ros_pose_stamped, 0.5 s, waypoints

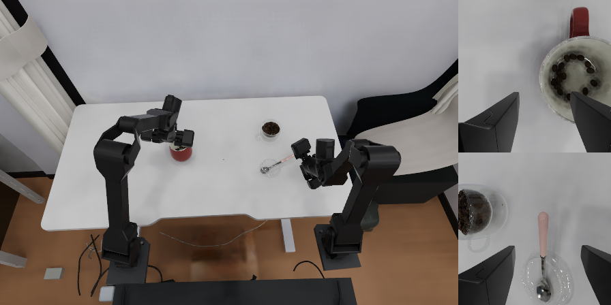R 343 -273 101, 64 19 -74, -63 -42 -65, 49. L 434 225 125, 32 13 -94, -10 -98 -17, 38. Camera -170 22 1032, 51 -3 -86, -4 -100 1
right_pose: {position: {x: 0.3433, y: -0.2728, z: 0.1008}, orientation: {x: -0.806, y: 0.469, z: -0.247, w: 0.261}}
right_gripper: {position: 0.0487}
left_pose: {position: {x: 0.4343, y: 0.2253, z: 0.1253}, orientation: {x: -0.983, y: 0.063, z: -0.158, w: 0.074}}
left_gripper: {position: 0.0381}

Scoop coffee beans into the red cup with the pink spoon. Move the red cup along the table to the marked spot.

right_pose: {position: {x: 0.3816, y: -0.2634, z: 0.0595}, orientation: {x: -0.810, y: 0.463, z: -0.245, w: 0.264}}
right_gripper: {position: 0.0304}
left_pose: {position: {x: 0.4511, y: 0.2340, z: 0.0764}, orientation: {x: -0.983, y: 0.060, z: -0.158, w: 0.074}}
left_gripper: {position: 0.0370}
